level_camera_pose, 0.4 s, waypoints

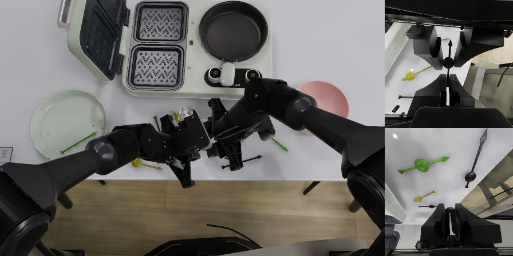R 3 799 248, -46 88 -15, 30 -1 -95, 20. L -33 804 235, 45 88 15, 30 0 -95, 2. Camera 857, -4 94 34, 100 4 0
R501700312454588485530499405020 L492701309545588515530500405002

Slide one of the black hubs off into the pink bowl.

R505698313455588484530499405013 L487703307545588514530500405000
